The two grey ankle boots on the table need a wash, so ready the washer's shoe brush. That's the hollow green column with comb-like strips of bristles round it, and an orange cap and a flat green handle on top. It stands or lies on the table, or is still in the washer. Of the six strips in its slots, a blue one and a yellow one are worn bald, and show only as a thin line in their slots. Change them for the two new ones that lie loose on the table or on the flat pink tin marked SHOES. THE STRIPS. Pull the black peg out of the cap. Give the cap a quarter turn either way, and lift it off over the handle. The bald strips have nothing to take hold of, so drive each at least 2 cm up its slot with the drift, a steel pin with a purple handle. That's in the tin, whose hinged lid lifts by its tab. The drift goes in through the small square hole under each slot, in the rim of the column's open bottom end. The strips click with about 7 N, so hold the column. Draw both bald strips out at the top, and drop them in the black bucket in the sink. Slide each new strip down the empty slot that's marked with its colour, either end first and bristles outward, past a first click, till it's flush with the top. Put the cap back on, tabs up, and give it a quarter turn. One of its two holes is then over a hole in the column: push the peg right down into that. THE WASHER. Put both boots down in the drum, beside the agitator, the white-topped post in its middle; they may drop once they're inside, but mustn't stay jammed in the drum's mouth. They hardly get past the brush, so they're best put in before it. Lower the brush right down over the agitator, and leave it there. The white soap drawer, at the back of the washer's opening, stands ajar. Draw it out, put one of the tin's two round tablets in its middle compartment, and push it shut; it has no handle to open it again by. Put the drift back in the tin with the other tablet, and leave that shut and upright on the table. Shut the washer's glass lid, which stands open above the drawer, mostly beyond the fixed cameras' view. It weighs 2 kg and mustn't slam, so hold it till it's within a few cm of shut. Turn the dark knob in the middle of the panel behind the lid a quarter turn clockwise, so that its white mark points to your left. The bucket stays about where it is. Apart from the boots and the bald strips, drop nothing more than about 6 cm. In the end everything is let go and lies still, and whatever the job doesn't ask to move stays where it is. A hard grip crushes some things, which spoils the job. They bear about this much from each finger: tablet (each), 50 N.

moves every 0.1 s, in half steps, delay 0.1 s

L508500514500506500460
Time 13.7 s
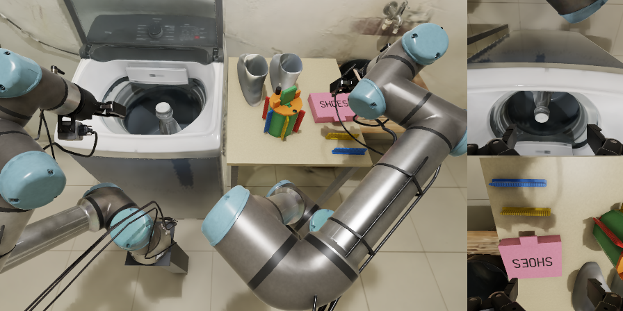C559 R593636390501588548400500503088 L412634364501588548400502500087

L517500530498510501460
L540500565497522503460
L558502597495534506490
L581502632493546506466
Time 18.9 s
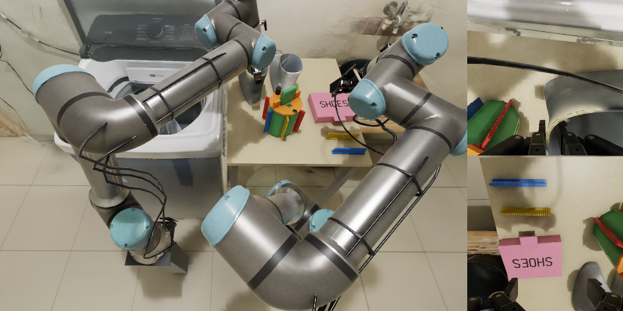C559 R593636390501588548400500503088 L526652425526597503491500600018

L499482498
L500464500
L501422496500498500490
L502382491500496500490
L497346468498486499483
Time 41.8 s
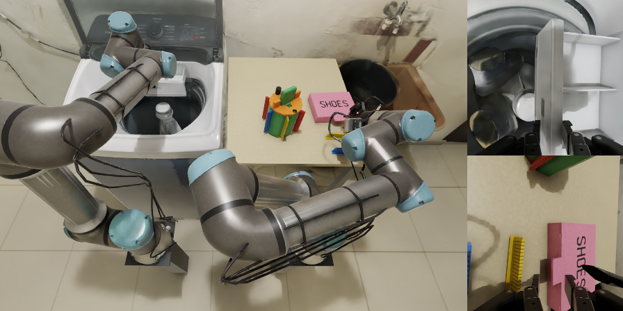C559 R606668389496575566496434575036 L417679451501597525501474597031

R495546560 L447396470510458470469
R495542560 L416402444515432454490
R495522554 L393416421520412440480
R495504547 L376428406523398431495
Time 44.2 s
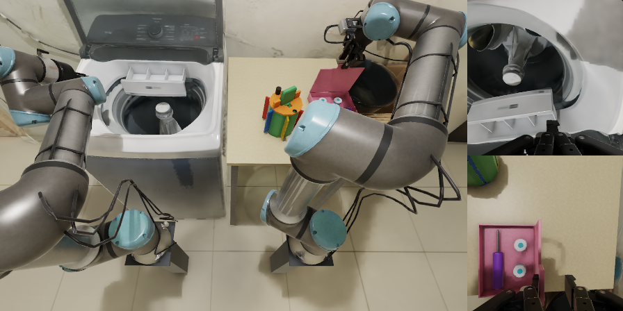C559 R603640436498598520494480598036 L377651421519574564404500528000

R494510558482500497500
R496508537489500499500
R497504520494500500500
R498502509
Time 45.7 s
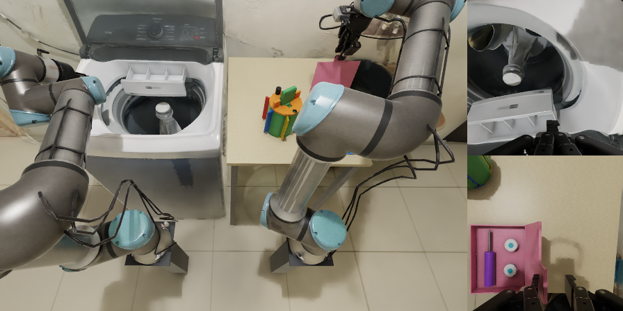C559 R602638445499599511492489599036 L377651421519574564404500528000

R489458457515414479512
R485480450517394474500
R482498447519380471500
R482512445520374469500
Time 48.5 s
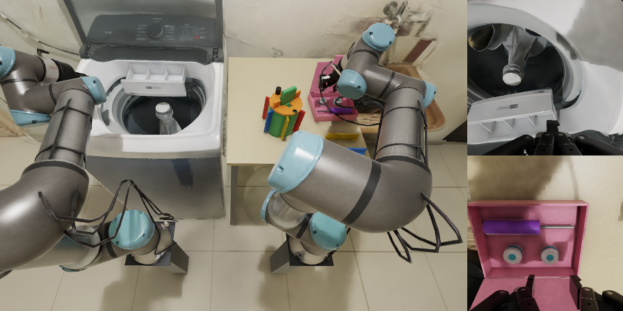C559 R596665426498593538400500495048 L377651421519574564404500528000

R500564500
R500560500
R500558500
R500552500
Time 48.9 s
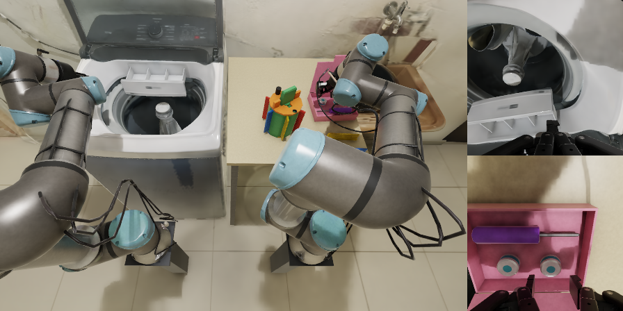C559 R596672426498593538400500495048 L377651421519574564404500528000

R500548500
R500536500
R500526500
R500516500500498500460
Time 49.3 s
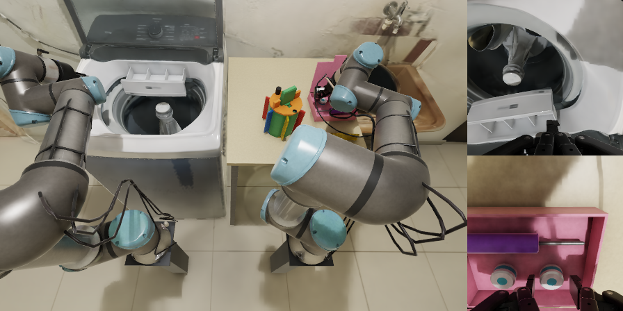C559 R596678426498593538400500495048 L377651421519574564404500528000

R500510500500498500460
R500506500500498500460
R500504500
R500504500500500500467
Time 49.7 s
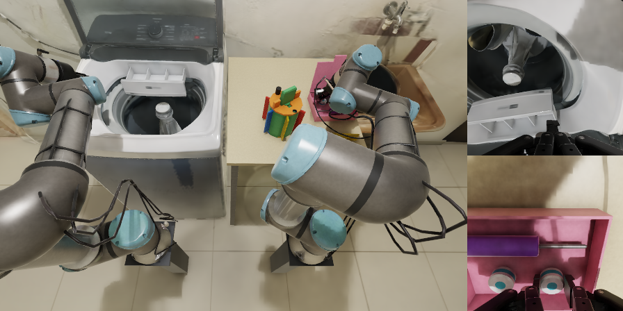C559 R596679426498593538400500494033 L377651421519574564404500528000

R500504500498500501469
R500504500498500501469
R500486500498500501469
R500470500
R489432499
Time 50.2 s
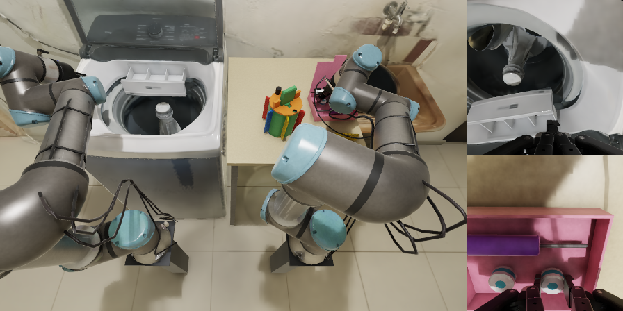C559 R596679426497593538400500494032 L377651421519574564404500528000

R477394501
R425384501502498499490
R377386501502496501490
R334398502502494501490
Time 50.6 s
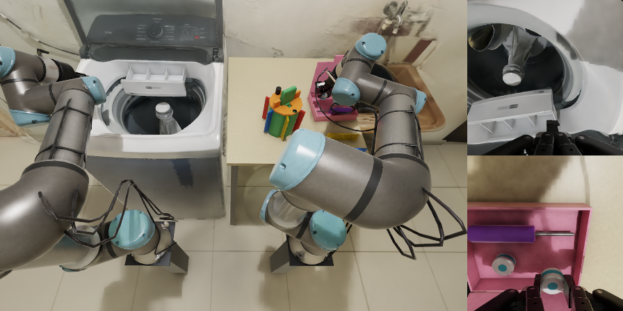C559 R592669426497593537400499494032 L377651421519574564404500528000

R304408502503494503490
R289416500503494503490
R283420500503494503490
R279422499503494503490
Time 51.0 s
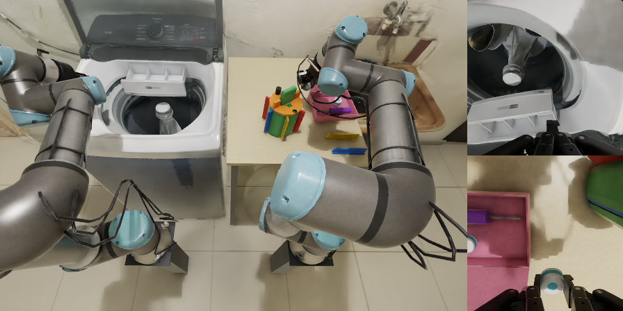C559 R571659427495592538400498491032 L377651421519574564404500528000

R277422500503492503490
R277426500503492503490
R277426500503492503490
R274434505504492505490
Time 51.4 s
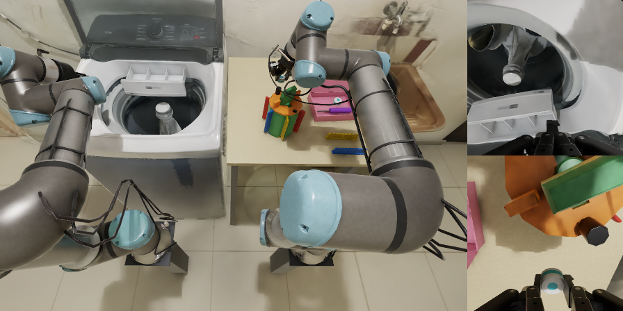C559 R544650427493592539401497488032 L377651421519574564404500528000

R273440509504494505490
R270458519504494505490
R270472527504494505490
R271494537503492503490
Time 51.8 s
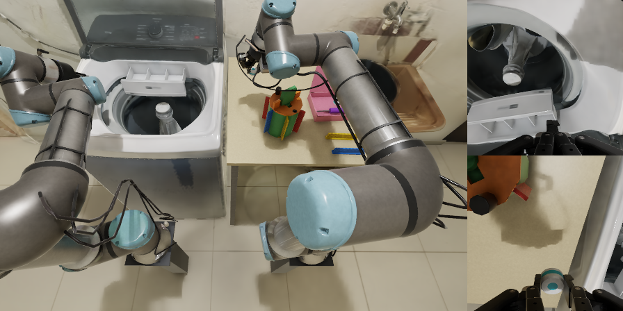C559 R517643429490591540401495485032 L377651421519574564404500528000

R272510547503492503490
R277530558503492503490
R281546565504492505490
R288560572504492505490
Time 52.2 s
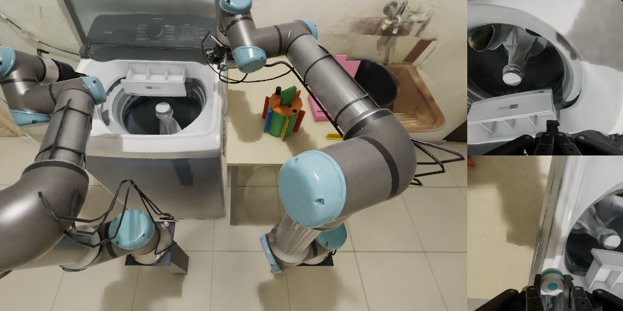C559 R490644434487591540402494482032 L377651421519574564404500528000

R291570575506492505490
R292574579506494505490
R292578581503494503490
R294580580503494503490
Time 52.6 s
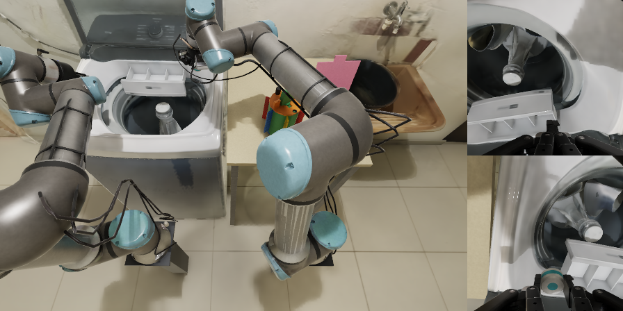C559 R465652443484590541403492478032 L377651421519574564404500528000

R294580580503494503490
R300578578503492503490
R305576575504492505490
R330568565503494503490
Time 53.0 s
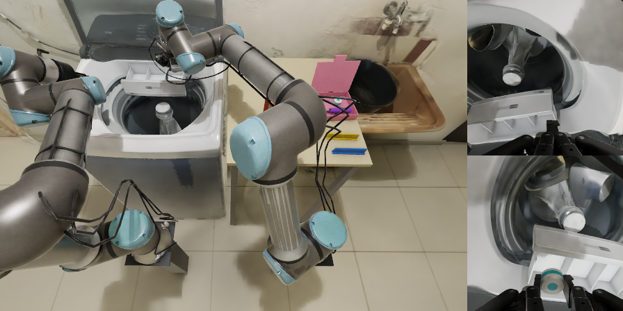C559 R440662453482589542403491476032 L377651421519574564404500528000

R352560557503494503490
R385546543
R414534532
R443520519
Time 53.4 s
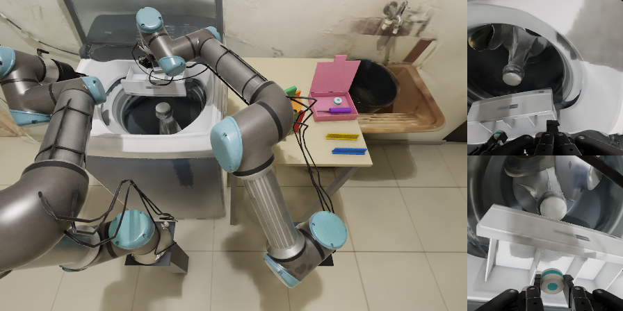C559 R422670461479588542404490473032 L377651421519574564404500528000

R465510510
R483504505
R490500501
R496498499
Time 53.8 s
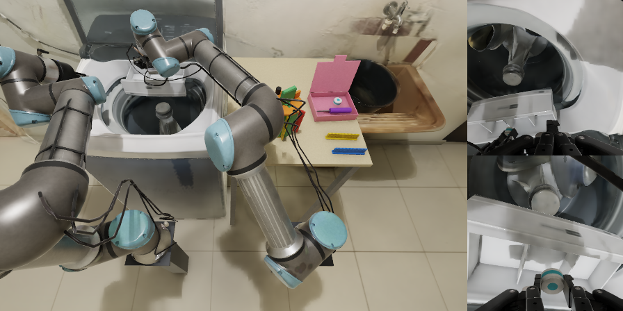C559 R417672463479588542404490472032 L377651421519574564404500528000

hold
hold
hold
hold
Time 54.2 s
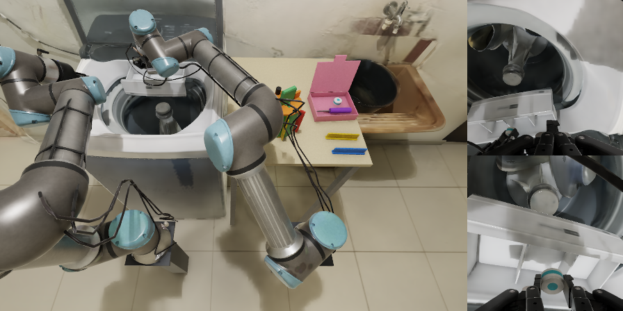C559 R416672463479588542404490473032 L377651421519574564404500528000

hold
R499516504
R497532509
R492556515
R490578522
R491584519
R492582517
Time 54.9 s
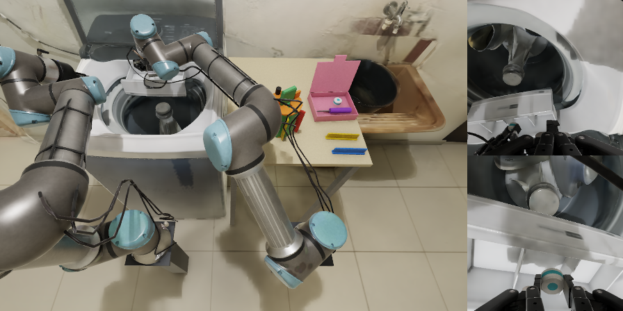C559 R415677464479588542404490473032 L377651421519574564404500528000

R497570511
R498560509
R501544504
R501532504
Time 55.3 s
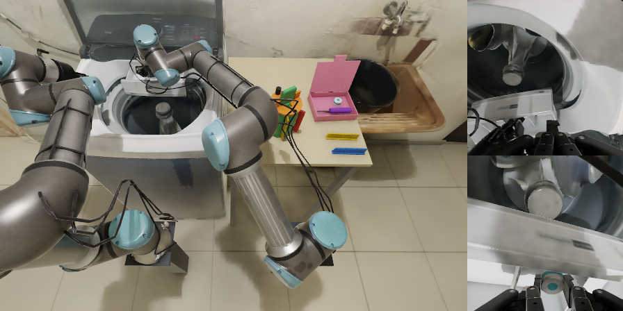C559 R415685465479588542404490473032 L377651421519574564404500528000

R501520502500500500514
R501512502500500500510
R502496499500500500510
R503484497500500500510
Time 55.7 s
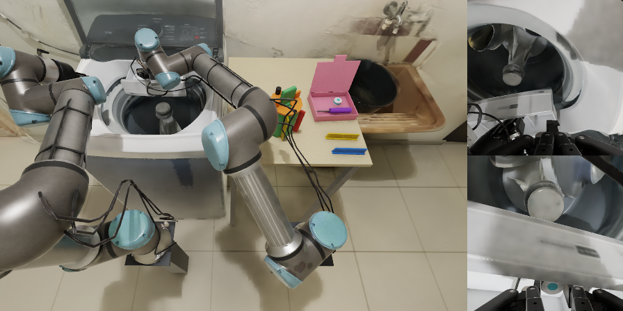C559 R415687466479588543404490473033 L377651421519574564404500528000

R506456492500500500506
R509430487
R510410485
R510404485
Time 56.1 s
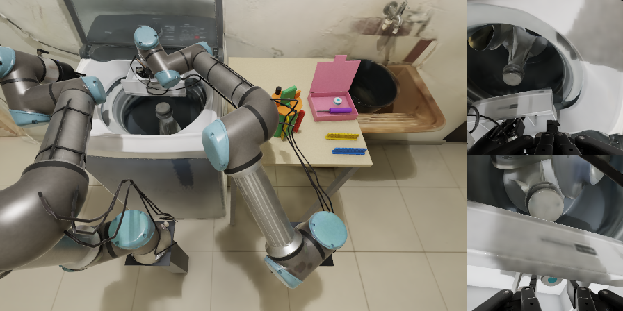C559 R415684465479588542404490473041 L377651421519574564404500528000

R508416485
R507430488
R503452491
R503468495
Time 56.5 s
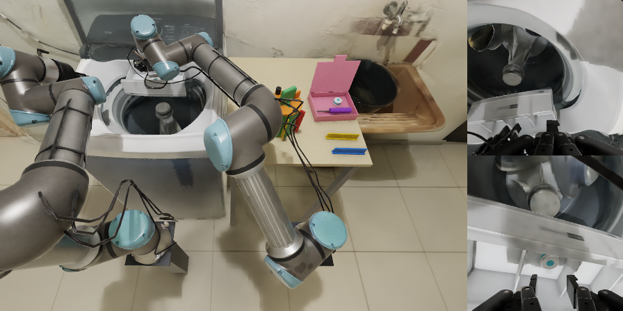C559 R416675463479588542404490473041 L377651421519574564404500528000

R501478498
R499486498
R500488500
R500490500
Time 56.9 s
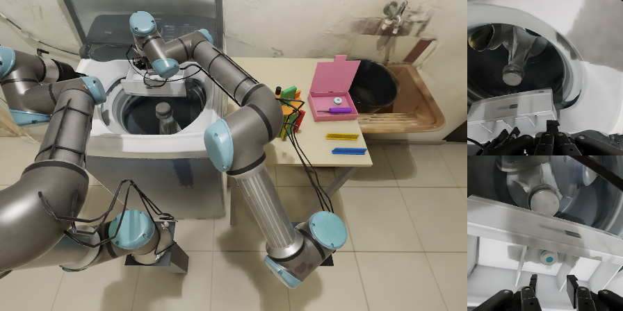C559 R417673463479588542404490473041 L377651421519574564404500528000

R500494500
hold
hold
hold
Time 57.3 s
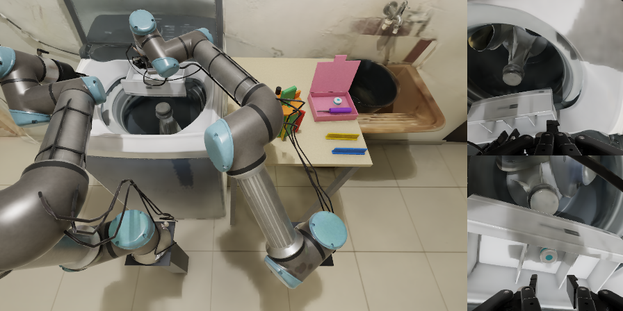C559 R417671463479588543404490473041 L377651421519574564404500528000

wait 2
R513498494499508498495 L514506490
R528494488501518496495 L526510482500496500500
R561484473502540491495 L556522458500494500500
R590476461502558485490 L582532440500490500500
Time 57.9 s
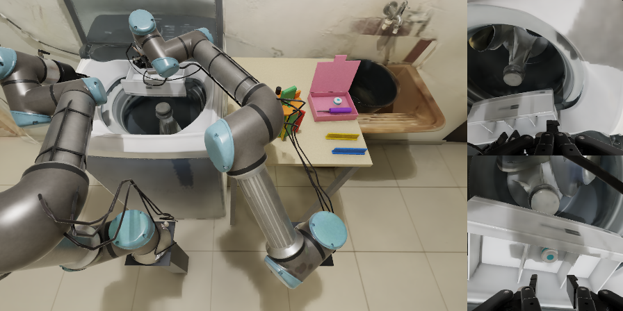C559 R418671462481588543403491476039 L378651420518574564404500528000

R630464445503582480500 L615546416500486500500
R659454432505598475500 L641556399500484500500
R680446424507612473500 L659572417500480500500
R692442418508620471504 L670586441500476500500
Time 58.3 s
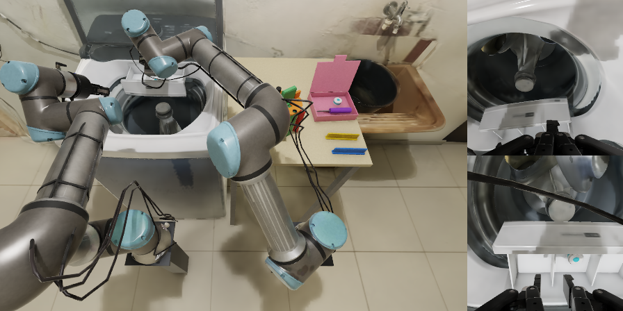C559 R432667456501588547400498506032 L391656411515574565403500523000

R698438414507624469505 L646592515502474499500
R701436411507624469505 L621594579502474499500
R700432409509626468505 L586586635502476499500
R700430409509626466500 L562580672502478499500
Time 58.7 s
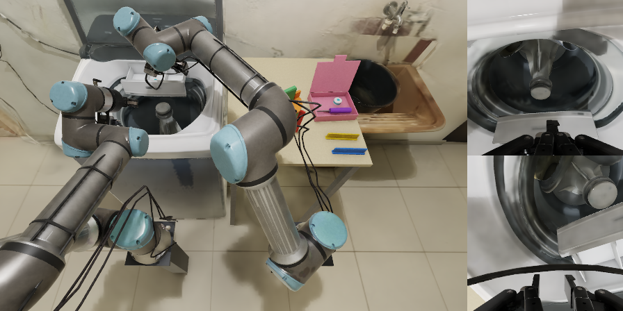C559 R455661446535585539417509555036 L409667411508574566401500513000

R702430408509626466500 L541574673500482500500
R700434409507626467500 L530564671500484500500
R700438407507626467500 L519564647500488500500
R700436407507626467500 L512564626500492500500
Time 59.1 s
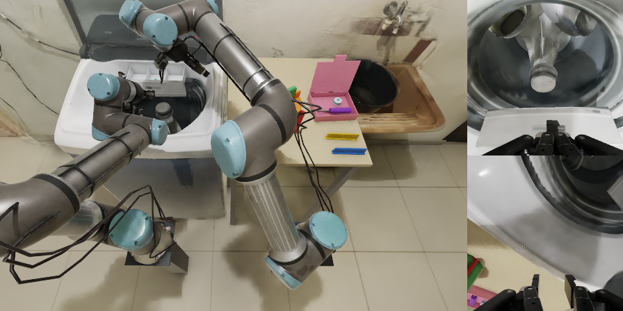C559 R479652435561578515458515589036 L415676431503574567400500505000

R697438406507628467500 L508556610
R697436406504628465500 L504548603
R695436404504628465500 L502532599
R693436405504628465500 L502520598
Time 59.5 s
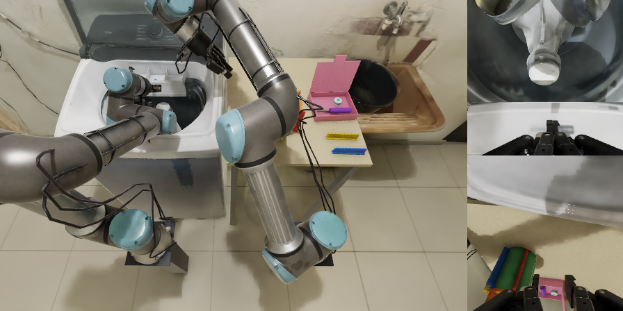C559 R503644424570569482511515598036 L416682445501574567400499502000

R683440408505624467500 L502510598
R674442413505618469500 L501506596
R652446421505604474500 L501502596
R631454434504590478500 L501502596
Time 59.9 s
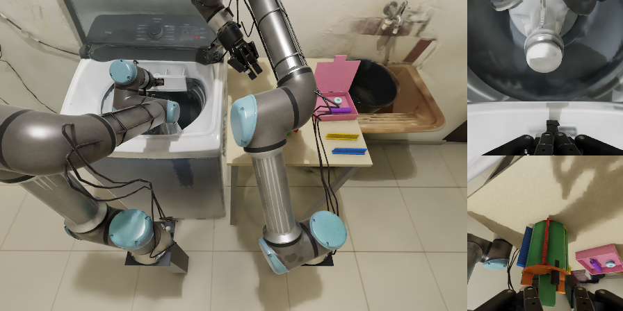C559 R526637413560561449560508580036 L417684457501574567400500502000

R600466449501568483500 L503502593
R574474461500552487500 L502502591
R549484475500532492500 L502502577
R529490485501520496500 L502502562
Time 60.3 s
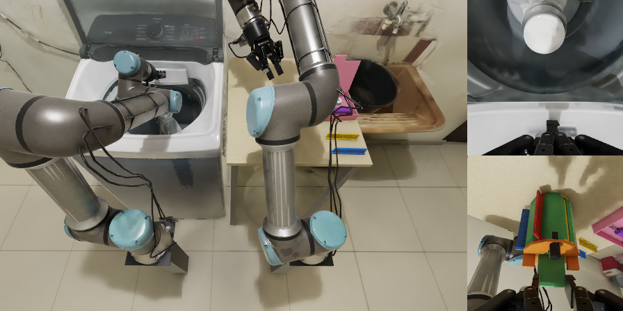C559 R539632407546558433582501557036 L417684468501574567400500502000

R516496491499510498500 L500502550
R507498496 L500502542
R503500497 L500500529
L499500519
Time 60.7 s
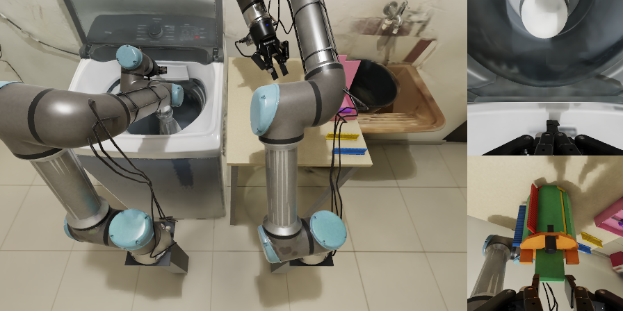C559 R542632406542558430585500552036 L417684475501574567400500502000

L501500510
L500500506
hold
hold
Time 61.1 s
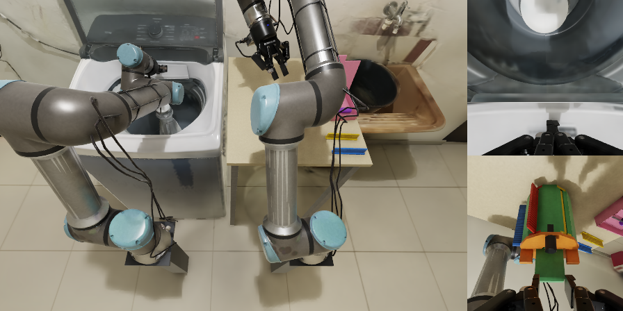C559 R542632405542557430586500551036 L417684477501574567400499502000

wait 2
R500514500 L500494487
R500530500 L499488475
R500548500 L500480456
R500562500 L498470438
R500568500 L501472439
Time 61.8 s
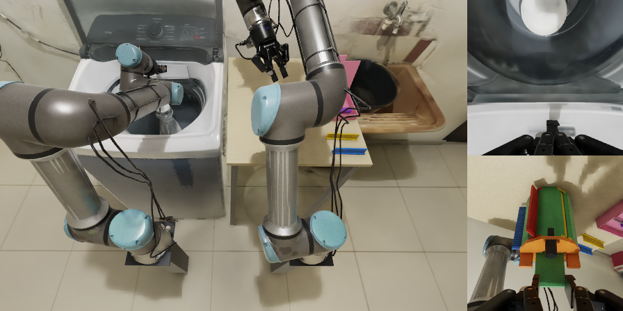C559 R542635405542557429586500551036 L417683474501574567400500502000

R500568500 L500474444
R500560500 L501482460
R500552500 L500488473
R500538500 L499494484
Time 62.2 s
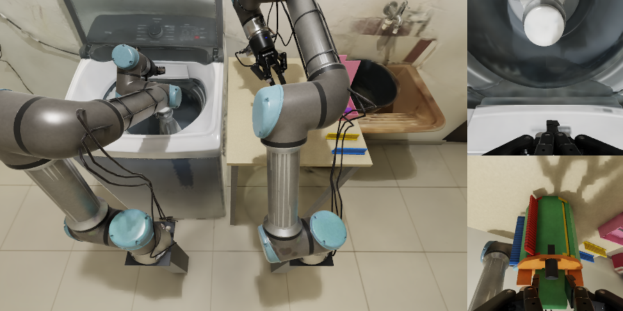C559 R542642405542557429586500551036 L417680468501574567400499502000

R500526500 L499496490
R500516500502500499464 L500498494
R500508500502500499464 L501498496
R500504500502500499464
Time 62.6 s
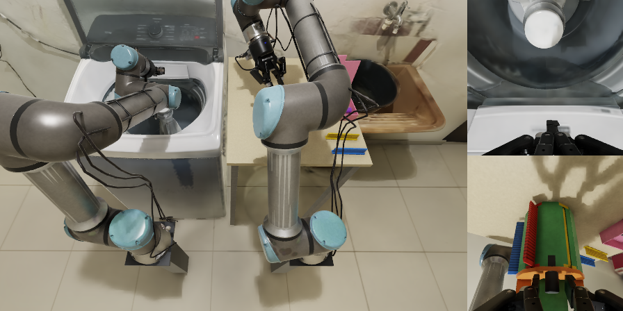C559 R542646405542557430586500551036 L417679467501574567400499502000

hold
R500502500500500500479
R500502500500500500483
R501502502500500500483
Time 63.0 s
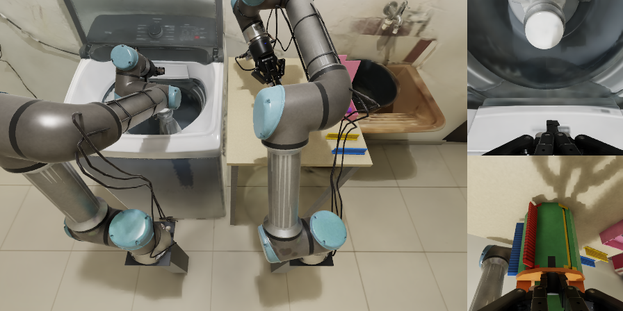C559 R542646405542558430586500551018 L417679467501574567400500502000

R501502502500500500483
R501486502
R501470502
R501446502
R501426502
R541428519510502505490
R580436537519504509490
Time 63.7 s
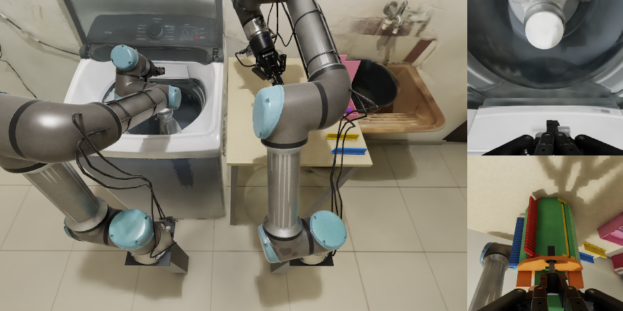C559 R542641405542558430586500551018 L417679467501574567400500502000

R630458536544506520490
R665474530565508531490
R666488490590512542490
R657496451607514550490
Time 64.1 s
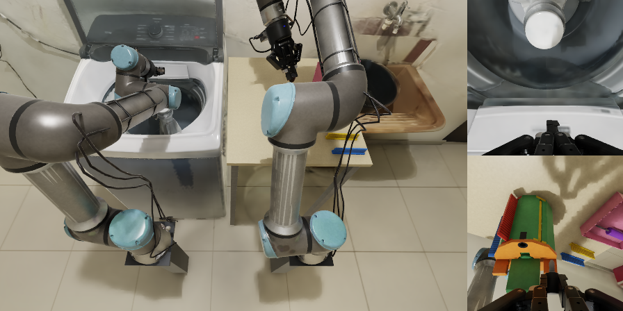C559 R555635409535571439587499549018 L417679467501574567400500502000

R634506412618516554490
R616512386625516557490
R584546369625514555490
R558576358622514551490
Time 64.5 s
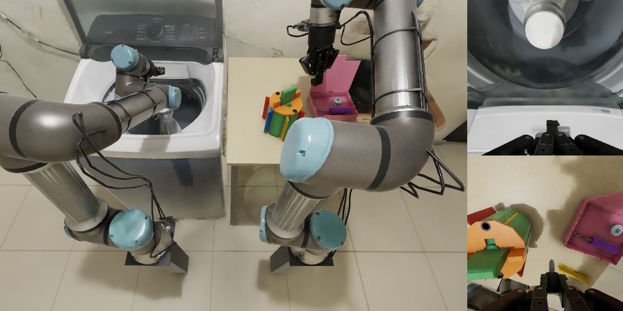C559 R573635400512597478591498541018 L417679467501574567400500502000

R514618366600510541490
R480650379580508530490
R452668395559506522490
R439676408544506516490
